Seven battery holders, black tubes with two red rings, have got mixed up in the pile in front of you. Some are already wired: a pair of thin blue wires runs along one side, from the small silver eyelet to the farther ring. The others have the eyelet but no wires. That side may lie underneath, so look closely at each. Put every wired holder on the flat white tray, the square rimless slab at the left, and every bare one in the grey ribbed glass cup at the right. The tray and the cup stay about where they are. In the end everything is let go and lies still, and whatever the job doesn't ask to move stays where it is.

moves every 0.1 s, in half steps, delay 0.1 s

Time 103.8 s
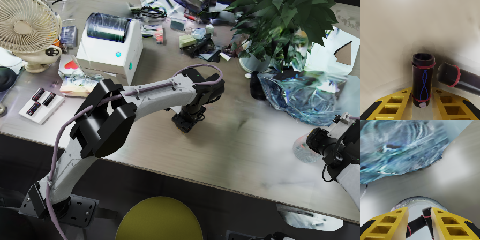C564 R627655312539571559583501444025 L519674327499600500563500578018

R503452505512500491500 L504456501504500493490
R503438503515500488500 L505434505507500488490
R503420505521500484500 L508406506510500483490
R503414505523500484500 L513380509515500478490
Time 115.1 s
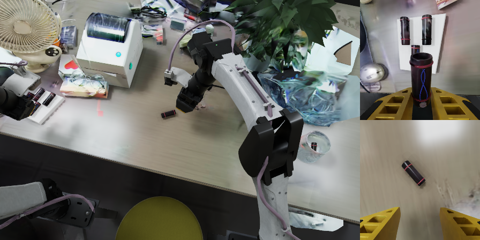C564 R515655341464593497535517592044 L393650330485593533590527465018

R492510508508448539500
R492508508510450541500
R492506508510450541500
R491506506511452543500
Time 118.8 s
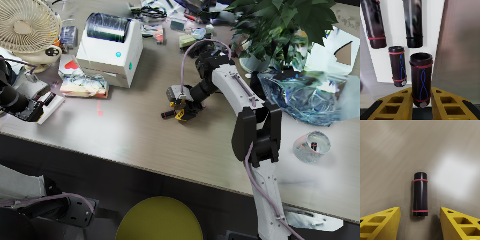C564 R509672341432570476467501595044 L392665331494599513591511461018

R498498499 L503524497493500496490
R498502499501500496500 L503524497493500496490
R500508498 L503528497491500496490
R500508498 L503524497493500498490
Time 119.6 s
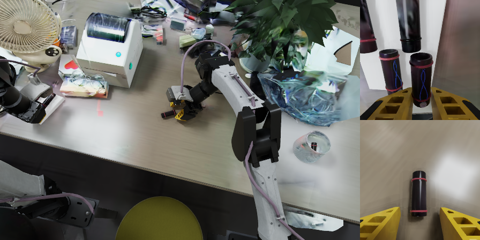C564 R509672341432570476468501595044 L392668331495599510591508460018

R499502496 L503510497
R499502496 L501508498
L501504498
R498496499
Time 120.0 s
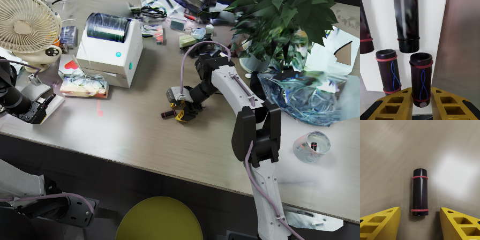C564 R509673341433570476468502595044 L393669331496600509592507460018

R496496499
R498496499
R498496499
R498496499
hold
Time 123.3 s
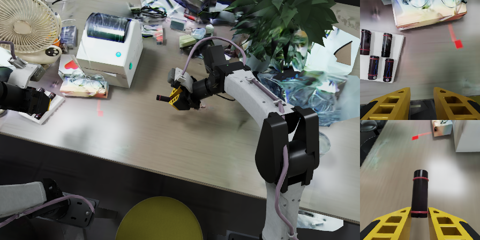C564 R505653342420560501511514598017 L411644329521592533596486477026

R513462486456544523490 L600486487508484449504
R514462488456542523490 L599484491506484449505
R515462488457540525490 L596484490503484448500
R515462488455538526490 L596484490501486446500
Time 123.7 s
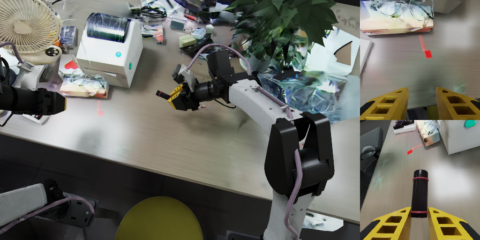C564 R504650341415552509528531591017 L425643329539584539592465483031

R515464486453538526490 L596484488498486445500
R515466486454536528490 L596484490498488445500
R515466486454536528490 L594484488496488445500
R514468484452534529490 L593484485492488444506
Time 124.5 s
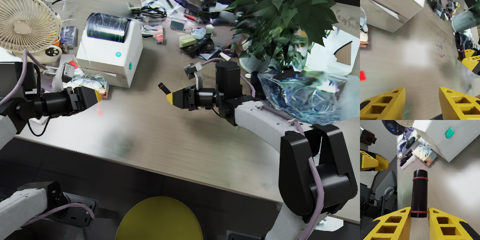C564 R504643340408532523539569561017 L452638332569554549567427486038

R514474482451524533490 L581496479475494444500
R512474482451522533490 L581500479472496445500
R512476481449522534490 L580504482470496448500
R512476481449520536490 L577512487466498449500
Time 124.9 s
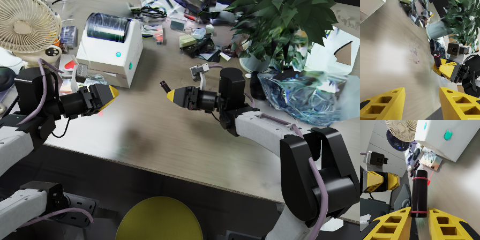C564 R504640339407522528532585541017 L467633333581532550545412484038

R514476482449520536490 L572522490463498452500
R513480484451518533490 L564526498462496456500
R511484485454516530490 L554526503463496462500
R509486487463514524490 L538526503467494469500
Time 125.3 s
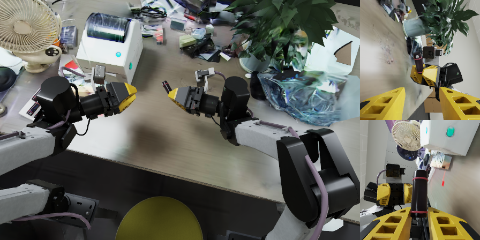C564 R504637337406511532518596521017 L480631333589512545519403487038

R506490490468512521490 L530524505472494478500
R506492492475510517490 L526520504478494485500
R504494493481508513490 L522514505485494489500
R506500492484508510490 L518506508492494492500
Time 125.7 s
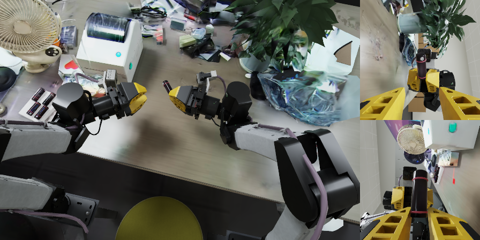C564 R504635336406505533508599507017 L487634334590506544508400498038

R507502494485508508490 L517500508496494493500
R505504495487508507490 L517494510498496492500
R505504495489508507490 L517490510500496492500
R505504495491508506490 L517490510502496491500
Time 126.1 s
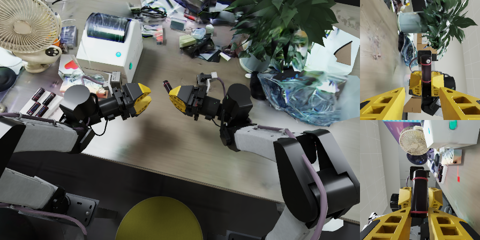C564 R504633335406503534504600501017 L489635335590505544504400502038

R507508494491508504490 L513492509500496494500
R507510496493508504490 L508494506
R507510496496506501490 L503490505
R506510499498506500490 L503490503
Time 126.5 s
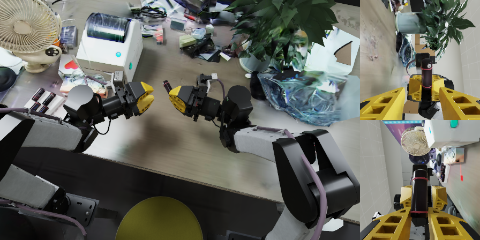C564 R504633335406502535501600498017 L491635336589503545502400503038

R506512499498506499490 L502490501
R504508499 L502492501
R504504499 L502492501
L500494502
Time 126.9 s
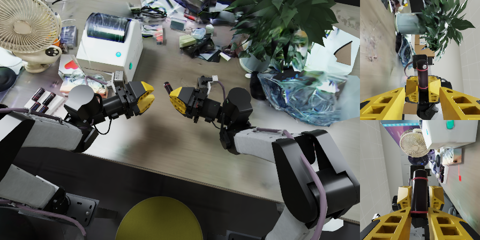C564 R505634334407502537501600496017 L491635336589503545502400503038

R500496500 L500494500
R500494500 L500496500
R500494500
R500494498
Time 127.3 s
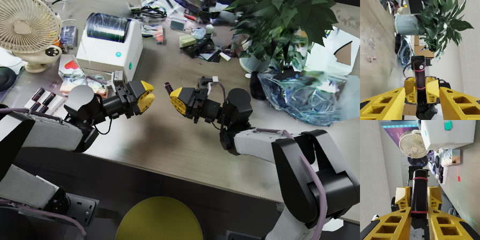C564 R505635335407503538501600496017 L491634337589502546501400502038

R500494498
R500494498
R500494498
R500496498
R522494490498500499490 L498498499
R545494482493500498490 L495498497
R570494476483500490490 L493498496
R587496476474502486490 L490498494
R575490479482500488490 L490498494
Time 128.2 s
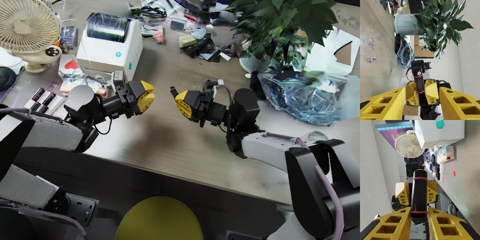C564 R511635331408511538505599485017 L491634337589502546501400502038

R570484476487498489490 L486496493
R573494471478498487490 L483498492
R567490479485500489490 L485500489
R569474489493500489490 L482506488
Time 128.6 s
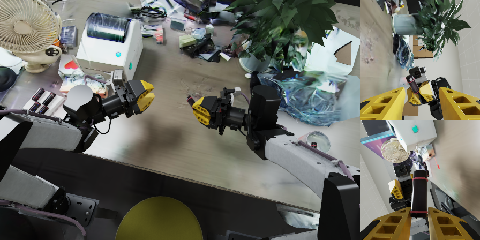C564 R523637325411526537513593465017 L491633337589501546500400500038

R574470489490502486490 L478510487
R567466497497502488490 L478512487
R569460503501502487490 L478510487
R576464499494504485490 L478510485
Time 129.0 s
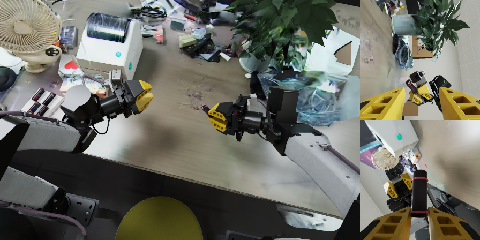C564 R533637321414538534518585451017 L490632336589500546500400500038

R569470503497504488490 L478510485
R574470508500506485490 L478514485
R581474502493508481490 L475514484
R576480505494510483490 L478514485
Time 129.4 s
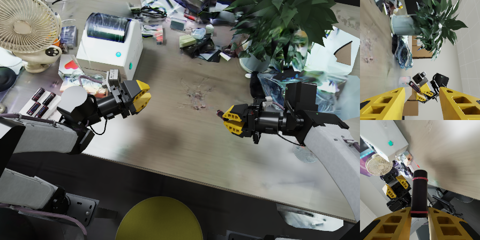C564 R544634316418549530523575438017 L488631335589499546500400499038

R581484510495512481490 L477514483
R585492503484514479490 L477514483
R578496507487512483490 L477516483495502503500
R583500510485514481490 L475514484
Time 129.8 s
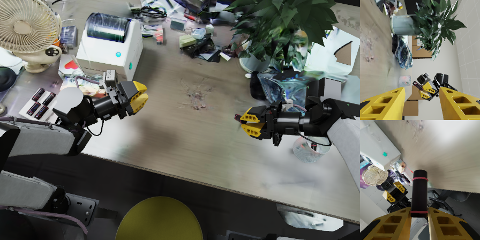C564 R556631313426560530525566430017 L487631334589499546500400499038

R590506504479516481490 L475516482495502503500
R582504506481516482490 L477516481495500503500
R588506506482518480490 L477514481
R591506502478520479490 L475514482
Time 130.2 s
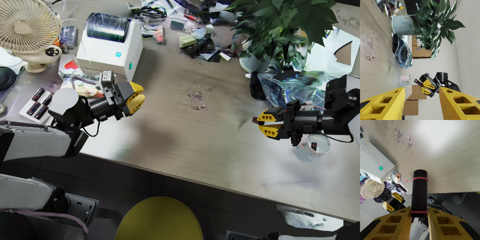C564 R567630312434570528526556422017 L484631333589499546500400499038

R583506502479518483490 L475516484
R589508502479520481490 L475516482494502501500
R595508501476522479490 L474518480494502501500
R587508502479522483490 L476516479494502501500
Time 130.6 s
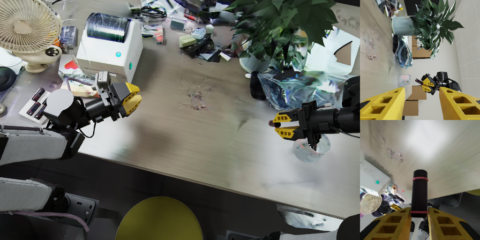C564 R578630310444579526524545414017 L482630333588499547500400499038

R589508502477524481490 L476512479
R595508499475528482490 L474510480
R587508501477526483490 L477514481495502503500
R593510499477530481490 L478518479493502504500
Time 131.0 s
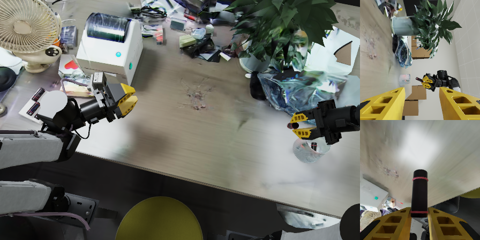C564 R590629310456587523520534408017 L479630331588499547500400498038

R597510498474532480490 L476516477494502501500
R588510498477530483490 L478516479
R592518497479532481490 L478516479494502501500
R590522496479532481490 L478514479
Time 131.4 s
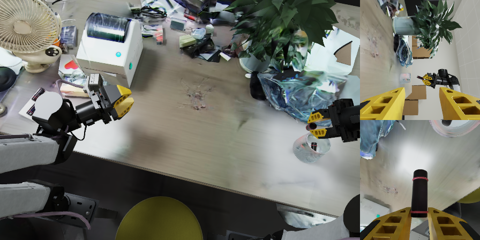C564 R602629309468593520512525404017 L477630330588500547500400499038

R588524496479532483490 L477512481
R565520498483524490490 L483518482494502501500
R551530497486520493490 L485520483492502502500
R543536499490518494490 L485520483492502502500
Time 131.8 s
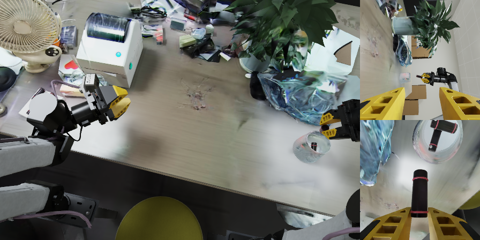C564 R611630309478596516504517402017 L475629329588499547500400498038

R539540498490518494490 L486518485494502501500
R536544495489516497490 L486518485492502502500
R529544491487516499490 L488520485492502502500
R529542493488516501490 L488518485494500501500
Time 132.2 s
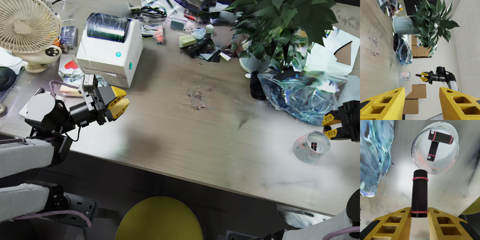C564 R614633309483597516501516401017 L474629328589499546500400498038

R527540491488514501490 L488518485494500501500
R527540493490514501490 L486518487494500501500
R527544493488514503490 L486516487
R523540492488514503490 L488520486494500501500
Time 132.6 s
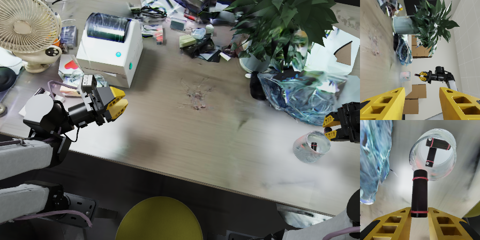C564 R616635309486598515499515401017 L473629328589499546500400498038

R521534493491512504490 L490518486494502501500
R517530494491510504490 L491520488492500502500
R515528494491510504490 L491518490494500501500
R516528496493510504490 L491518490494500501500
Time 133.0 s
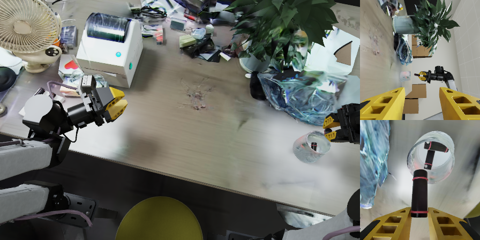C564 R617636309486598514498514401017 L473629328589499546500400499038

R516528496493510504490 L494514491
R513524495493508504490 L499508494
R507514496495504503490 L499504496
R503506497
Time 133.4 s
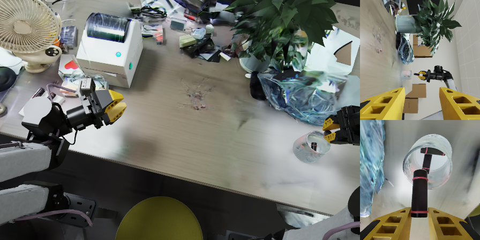C564 R619639308485598512495511401017 L472631327589501546500400501038

hold
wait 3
R494512493495500503490
R486526487489500505490
R492544492487500507490
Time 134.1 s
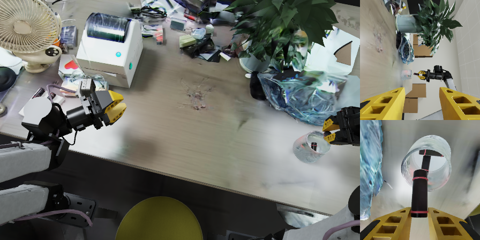C564 R619640308485598511494510401017 L472631326589501546500400501038

R495552497485500508490
R499540502489500507490
R499532504493500504490
R500526506
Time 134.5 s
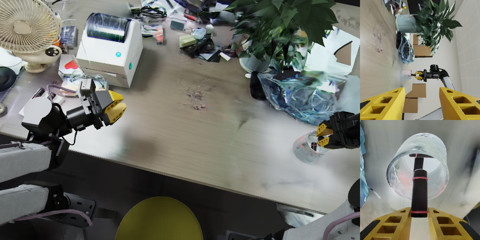C564 R619647307480598504493502400017 L472631326589501546500400501038

R500526508496498501490
R499524504
R499524504
R500520506499498502490
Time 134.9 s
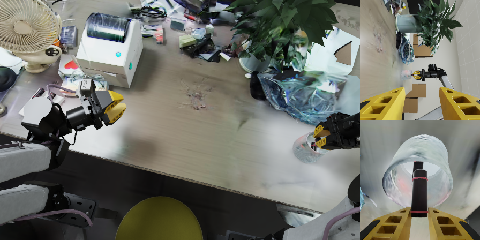C564 R619651307479598502493500400017 L472631326589501546500400501038

R497520505497498503490
R497524505
R498516507
R498508507
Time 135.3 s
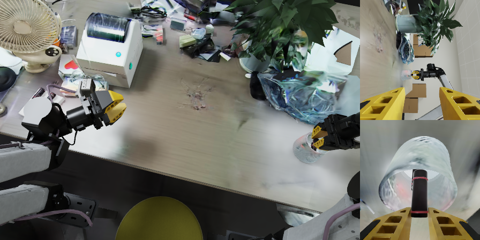C564 R619653307478598500493498400017 L472631326589501546501400501038

R497506505
R497506505
R497504505
R497504505
R499504502
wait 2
